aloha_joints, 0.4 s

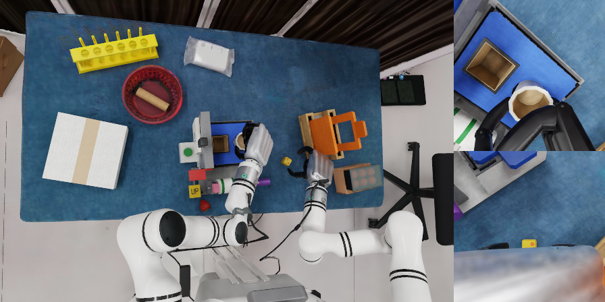R joints 51 -107 21 -105 -3 108 -44, 377 -199 63, 26 43 -86, 85 -52 0, 56, tips -14 89 128, -29 135 148, -26 72 85, -38 80 64, -56 81 57. L joints -80 -102 -18 -92 11 63 93, 434 -14 100, 0 0 -100, 72 -70 0, 46, tips 26 92 117, 48 135 138, 41 79 83, 54 82 67, 68 86 54. Camera 348 258 949, 6 -25 -97, 0 -97 25
[-1.393, -1.784, -0.316, -1.609, 0.188, 1.105, 1.623, 0.47, 0.026, 0.092, 0.117, 0.048, 0.135, 0.138, 0.041, 0.079, 0.083, 0.054, 0.082, 0.067, 0.068, 0.086, 0.054, 0.893, -1.860, 0.366, -1.839, -0.051, 1.890, -0.776, 0.57, -0.014, 0.089, 0.128, -0.029, 0.135, 0.148, -0.026, 0.072, 0.085, -0.038, 0.080, 0.064, -0.056, 0.081, 0.057]

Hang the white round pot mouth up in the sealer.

[-1.381, -1.810, -0.302, -1.582, 0.213, 1.101, 1.611, 0.65, 0.026, 0.092, 0.118, 0.048, 0.135, 0.138, 0.041, 0.079, 0.083, 0.054, 0.082, 0.067, 0.068, 0.086, 0.054, 0.893, -1.860, 0.366, -1.839, -0.051, 1.890, -0.776, 0.54, -0.014, 0.089, 0.128, -0.029, 0.135, 0.148, -0.026, 0.072, 0.085, -0.038, 0.080, 0.064, -0.056, 0.081, 0.057]
